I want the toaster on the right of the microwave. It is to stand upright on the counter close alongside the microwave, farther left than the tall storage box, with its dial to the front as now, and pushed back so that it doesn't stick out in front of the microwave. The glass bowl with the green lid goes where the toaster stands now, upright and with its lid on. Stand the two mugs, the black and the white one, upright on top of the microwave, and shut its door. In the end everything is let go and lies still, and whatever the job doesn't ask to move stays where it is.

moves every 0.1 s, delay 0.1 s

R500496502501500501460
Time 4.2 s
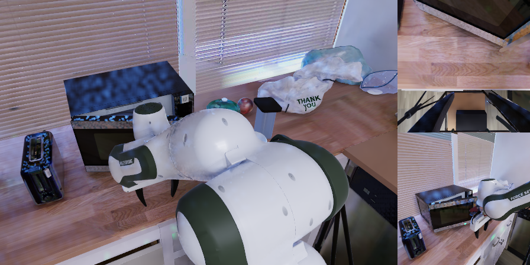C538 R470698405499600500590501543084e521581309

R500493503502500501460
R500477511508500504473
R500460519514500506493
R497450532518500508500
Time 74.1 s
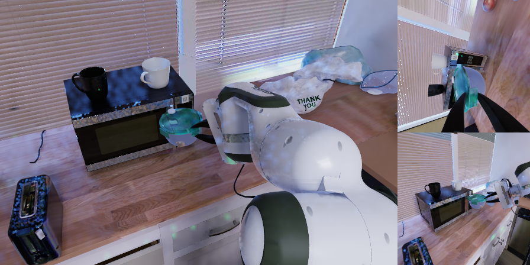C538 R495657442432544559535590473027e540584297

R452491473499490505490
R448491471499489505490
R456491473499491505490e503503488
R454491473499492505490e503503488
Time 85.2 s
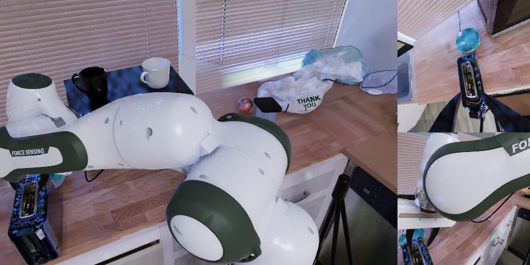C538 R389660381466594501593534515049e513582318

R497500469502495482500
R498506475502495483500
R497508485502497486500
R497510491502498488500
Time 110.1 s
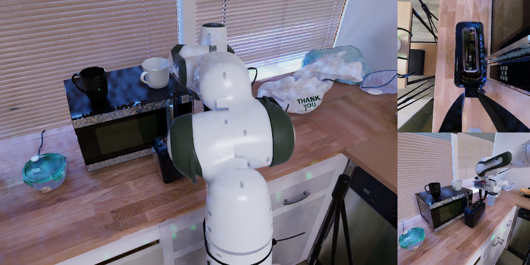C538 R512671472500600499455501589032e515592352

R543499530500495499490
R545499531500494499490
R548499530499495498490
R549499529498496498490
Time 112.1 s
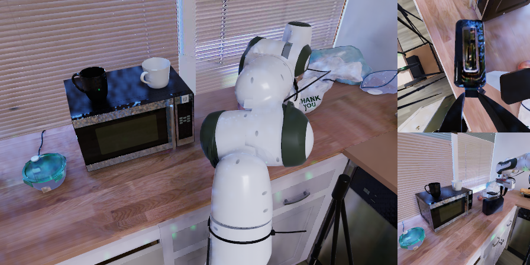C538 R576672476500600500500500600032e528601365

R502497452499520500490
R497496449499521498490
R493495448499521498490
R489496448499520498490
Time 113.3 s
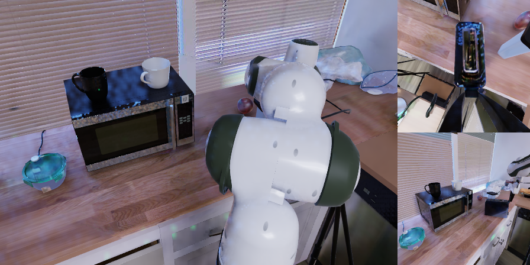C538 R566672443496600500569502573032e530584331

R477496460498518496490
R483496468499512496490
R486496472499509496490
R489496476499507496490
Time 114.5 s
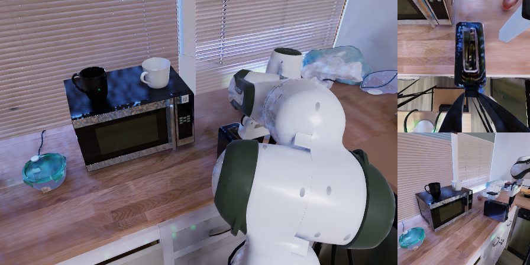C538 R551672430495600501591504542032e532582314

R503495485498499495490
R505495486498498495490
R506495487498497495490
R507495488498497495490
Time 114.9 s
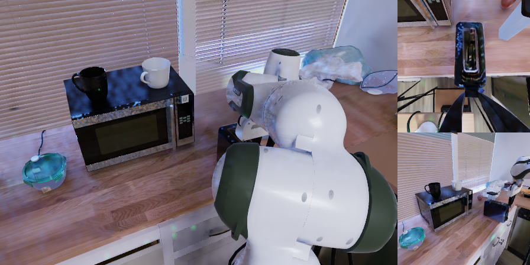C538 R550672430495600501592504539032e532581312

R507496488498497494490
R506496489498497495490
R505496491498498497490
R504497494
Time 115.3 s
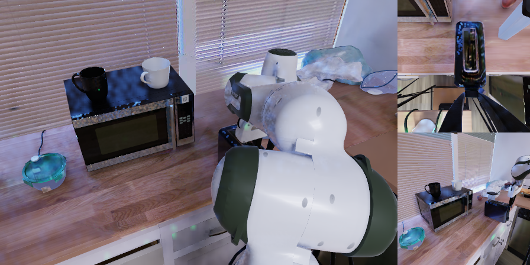C538 R551672428499600500591501542032e532581311

R503498498
hold
R500500503
R500500503
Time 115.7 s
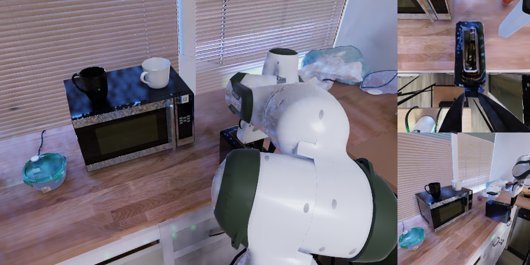C538 R552671426499600499591501542032e532581310

R500500503
R500500503
R500500503
R500500503
R500500503
R500500503
R500500503
R501505499
R503511495
R505516492
R506521488
R506521488
R505519490
R503515493501500500518
R501512495502500500518
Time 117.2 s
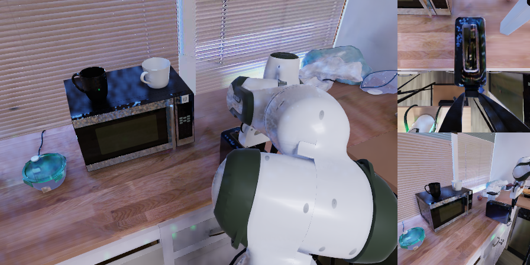C538 R553674424500600498591501542035e532581309

R500511496502500501511
R499511495
R499511494
R499508494
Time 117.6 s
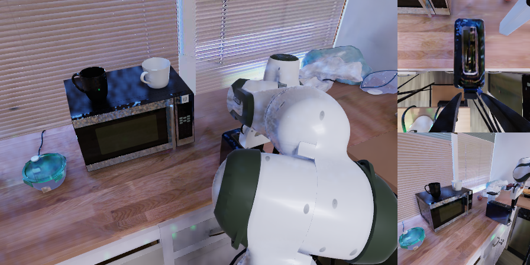C538 R553675424500600499591500542049e532581309

R500502494
R500495495
R503486492
R505481489501500500500
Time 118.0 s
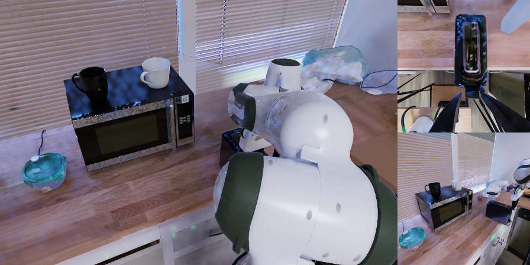C538 R553676422499600500591501542049e533582307

R511482476506500503500
R515486464511500505500
R512491466510500505500
R509504469513500506500
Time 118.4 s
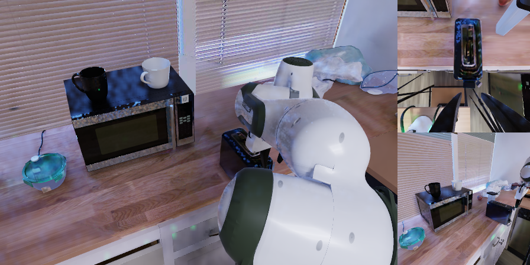C538 R557672418497600506591500542049e534583299

R504515475516500507500
R501531485517500508500
R498542491517500508500
R495543496516500508500
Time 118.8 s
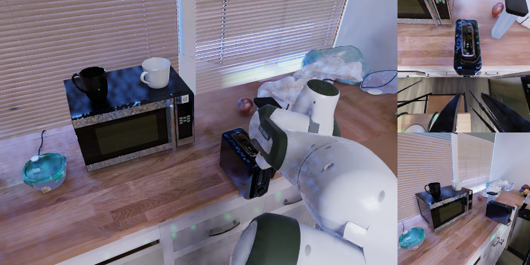C538 R561677411491597522591499542049e536587284

R493543501515500509500
R493542505515500510500
R492541508515500510500
R493541511514501510500
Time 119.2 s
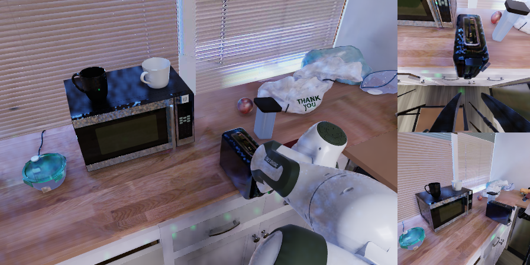C538 R560691410484592537590498543049e540589280

R494539512512501509500
R497536512510502508500
R501529511506502505500
R504524512503502503500
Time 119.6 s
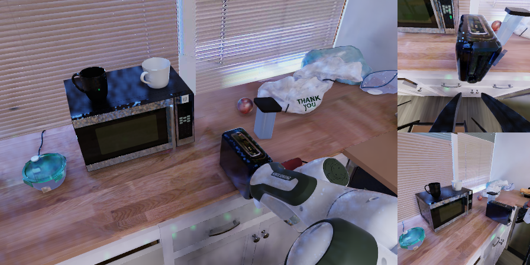C538 R556703412476583550590499544049e550591283

R505519512501502502500e520500527
R507517512
R508515511500503500500
R510512509
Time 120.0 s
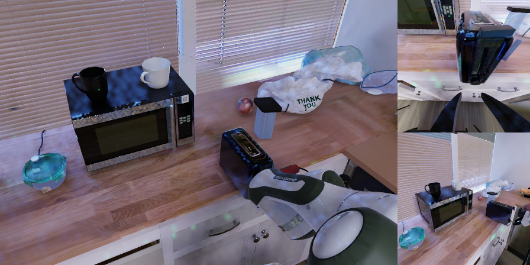C538 R554708414473580553590501544049e557593287

R511510509499503499500
R511510508498502499500
R511511509498502499500
R512510509498502499500
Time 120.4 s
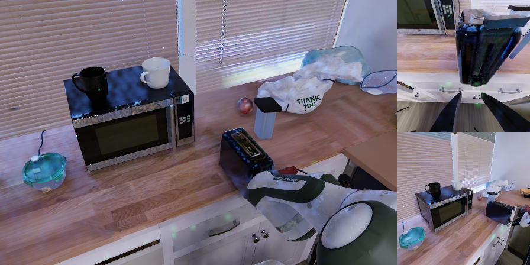C538 R553710415472580554590501544049e560594290

R513508509497503498500
R515506509497503498500
R516504508497503498500
R517503507497503498500
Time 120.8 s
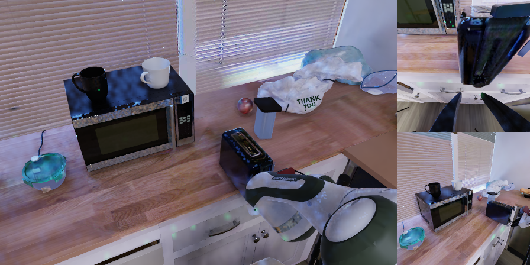C538 R552712416472579554589501545049e562594292

R517503507498503498500
R516503507498503498500
R516502507498503498500
R514502506498503498500
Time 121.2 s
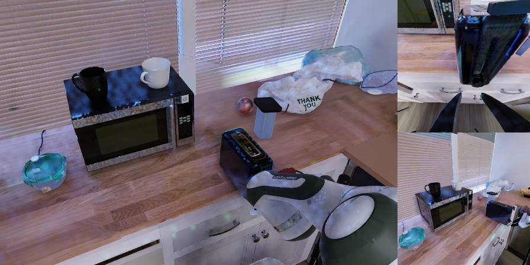C538 R553712416472580554590501544049e562594293

R510502504498502498500
R505502502
hold
hold
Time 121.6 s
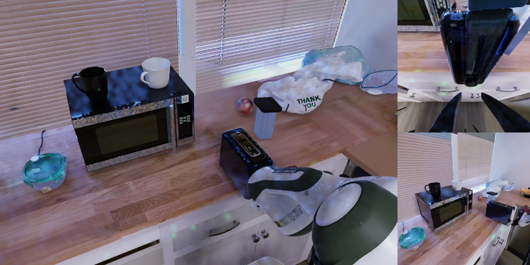C538 R556713418475581553591500542049e561592296

R498499499
R498498499
R498498499
R498498499
R498498499
R498498499
R498498499
R498498499
R497498502
R497499504
R496499507
R496499510
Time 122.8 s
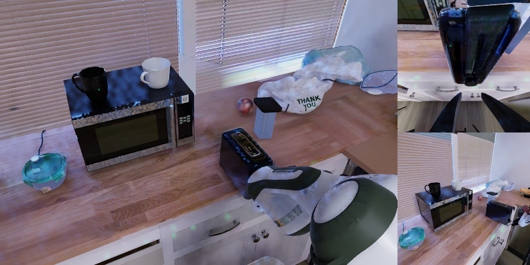C538 R556713418476582552591500542049e560592297

R495500512
R496500513
R497500514
R499500512
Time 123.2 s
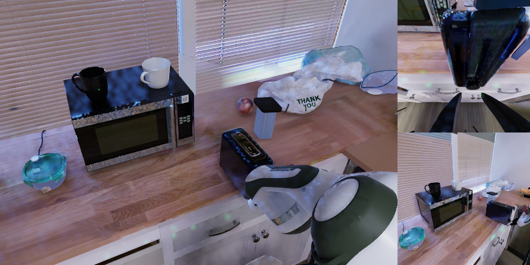C538 R555713420475581553591500542049e561592299

R501500510
R502501509
R503501507
R503501506
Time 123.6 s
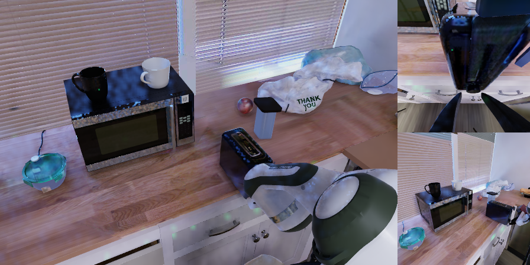C538 R554713421474581553590500543049e562592300

R503501506
R503501505
R502502505
R502502503
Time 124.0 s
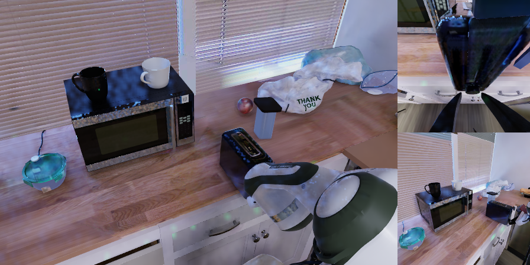C538 R554713422474580554590501543049e562592301

R501502502
R502502500
hold
hold
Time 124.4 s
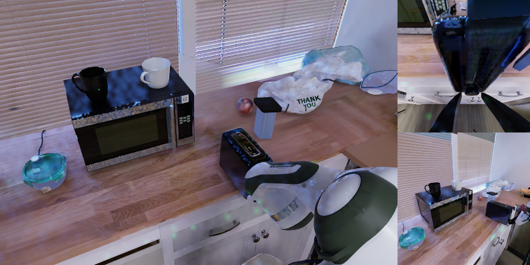C538 R554713423474580554591501542049e563593301

R501501500499500499471
R501501500499500499471
R500500500499500499485
R501500500500500499487
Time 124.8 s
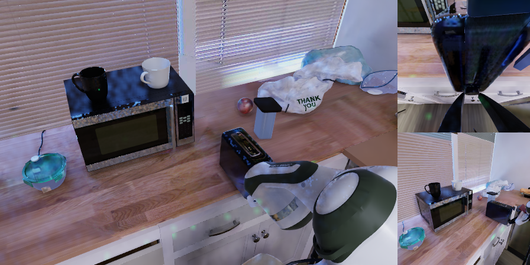C538 R554713423475581553591501542034e562592302

R501500500500500499487
R501500500500500499487
R500494501
R499488503
R498481506
R497475509
R497477509
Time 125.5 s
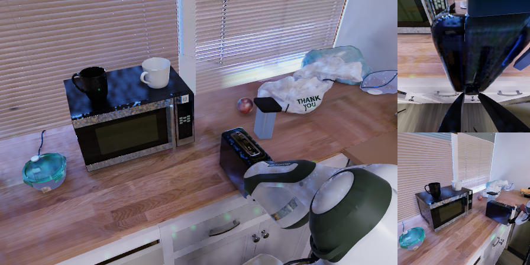C538 R554712423475581552591501542034e561592302

R498480508
R499483507
R500485506
R500485506
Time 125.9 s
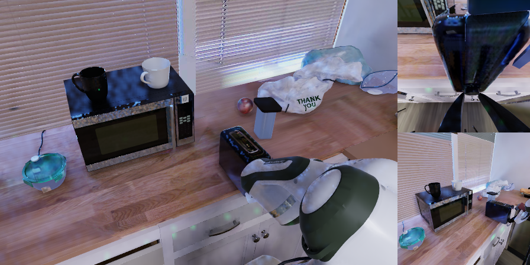C538 R553711423477582552591500541034e558590302

R500485506
R500486506
R500488505
R499491503
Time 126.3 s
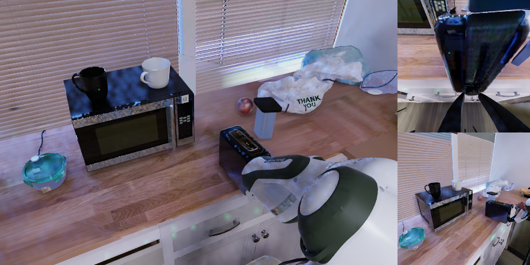C538 R554709424476582552591500542034e558590301

R499493502
R499495501
R499497500
hold
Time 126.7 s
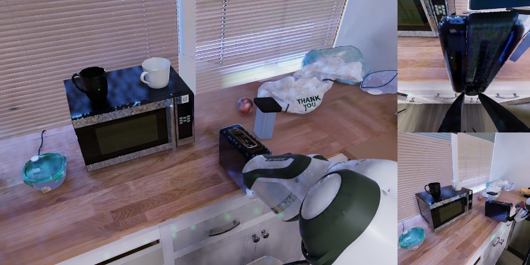C538 R553707425476581553591500542034e558590300

hold
R500502498
R500503498
R501504497
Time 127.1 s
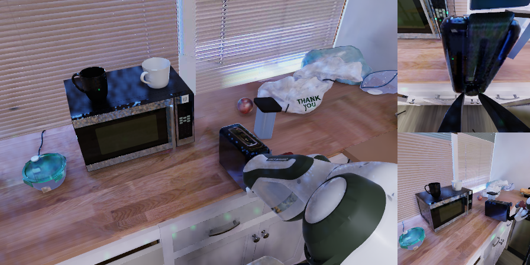C538 R553706425475581554591500542034e559591299

R501504497
R501504497
R501504497
R500503500
R499502503500500501490
R498499511501500501490
R496496519
R493492533503500501490
R489488547504500500490
R488488546503501500490
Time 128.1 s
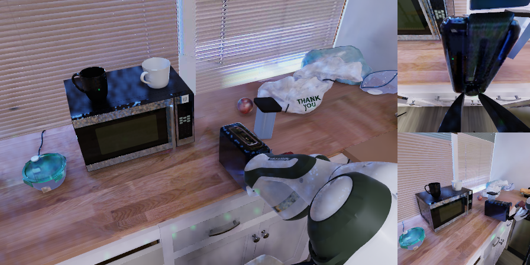C538 R553706428473580554591502542034e561592301

R484489550503500500490
R483492551503500500490
R486495543
R484496546503500498490
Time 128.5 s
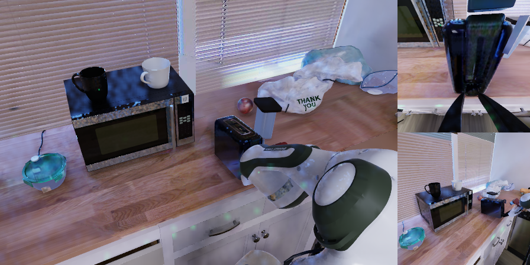C538 R549704439471577557591503542034e565593310

R482496549503501498490
R485495543503501498490
R482494546503501498490
R480491549503501497490
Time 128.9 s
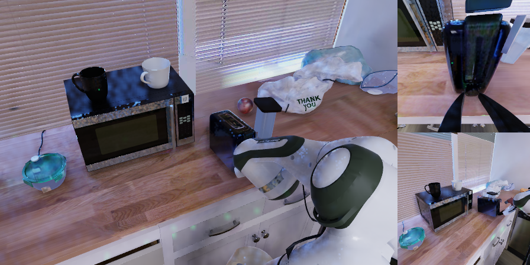C538 R544706449470575558591504542034e567595320

R483490543503501497490
R481489547504502497490
R479487550504502497490
R482486544504502497490
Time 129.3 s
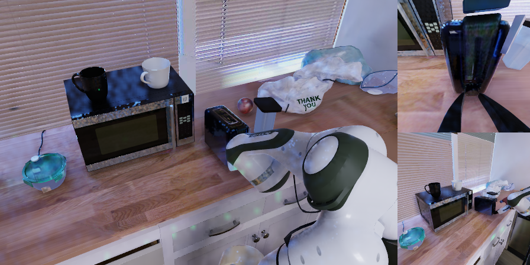C538 R539707458469574559591504542034e567597330

R480484549505502497490
R480482553506502498490
R483481547506502498490
R482479552507502498490
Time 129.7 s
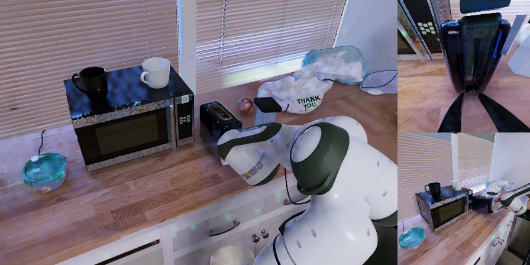C538 R534709467470574560591504541034e564599340

R480477556508502499490
R483477551508501499490
R481475555508501499490
R479474559509501499490
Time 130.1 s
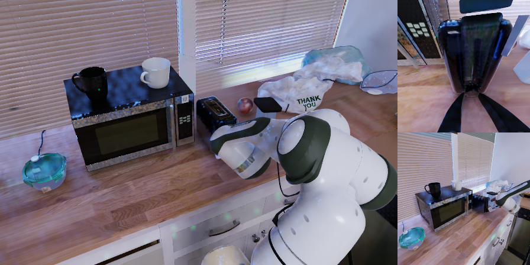C538 R529710476470573561592504540034e561602348

R482473553509501499490
R479471557509501500490
R477469561510501500490
R481467555509501500490
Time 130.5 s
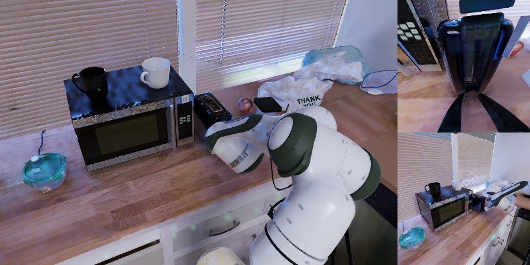C538 R525712485469572562591504540034e559605356

R478466557510500500490
R478464557510500500490
R478463555509499499490
R478462552509499499490
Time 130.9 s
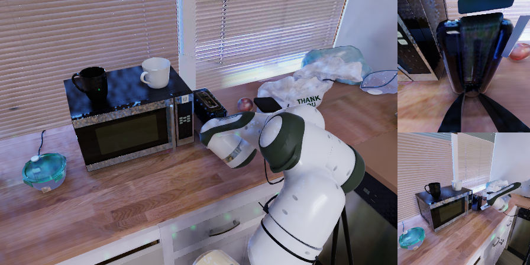C538 R521713494469570564591504540034e556610363

R479462547508499499490
R480463543507499499490
R500500500500500500490
hold
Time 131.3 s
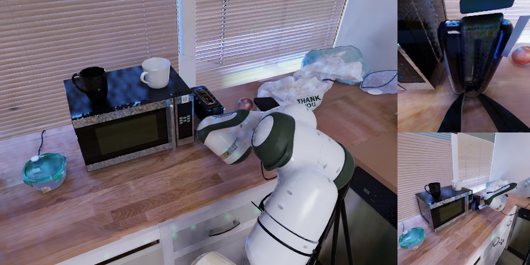C538 R519713499469570564591504540034e554612367

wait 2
R499494501
R499489503
R498483505
R497477507
R497477507
R497477507
R497477507
R497478507
R497478507
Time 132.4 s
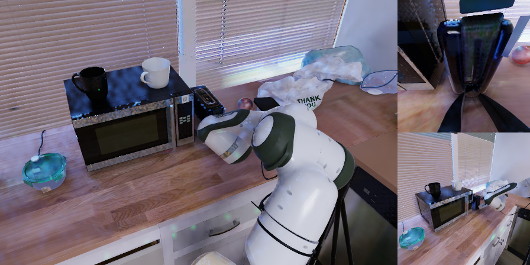C538 R519713499468570564591505540034e554612367

R497478507
R497478507
R497478507
R497478507
R497478507
R497478507
R497478507
R497478507
R500500500500500500490
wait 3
R500496501
R499491501
R499487502
R498483503
R499483503
R499483503
R499483503
R499483503
R499483503
R499483503
R499483503
R499483503
R499483503
R499483503
R499483503
R499483503
R499483503
R498475505502498498490
R497466507504496496490
R494463513505496497490
R490459519506496497490
R485459526508498499490
R479458533510499499490
R474458539512500500490
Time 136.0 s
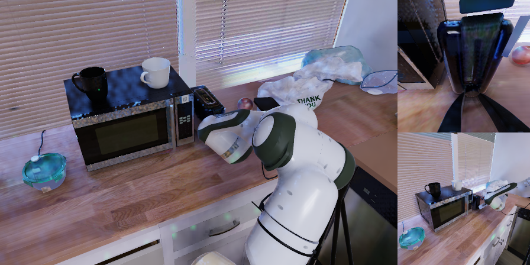C538 R519713500468570564591505541034e554612367

R471458544514501501490
R471458544514501500490
R474459542513502500490
R500500500500500500490
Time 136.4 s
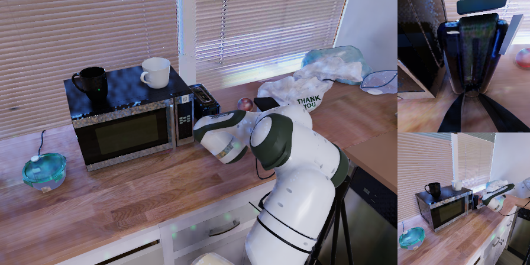C538 R515713503468567566592505539034e553615370

R500500500
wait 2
R498482504503497498490
R496464509506496496490
R491461518508497497490
R485457527509498498490
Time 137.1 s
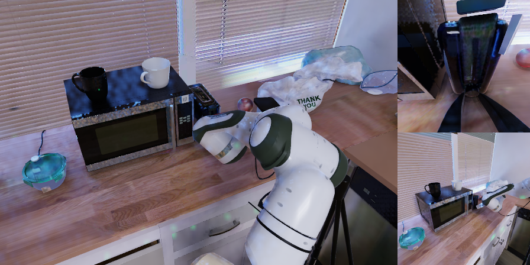C538 R514713504468567567592505539034e553615370

R483457531510499498490
R480457535511499498490
R481465533511499498490
R484471529511499498490
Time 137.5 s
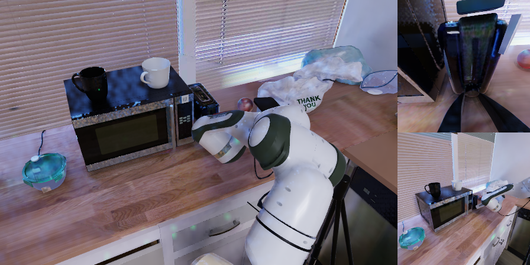C538 R513713505468567567592505539034e553616371

R487472525510499498490
R500500500500500500490
hold
R499495501
R499495501
R499495501500500500519
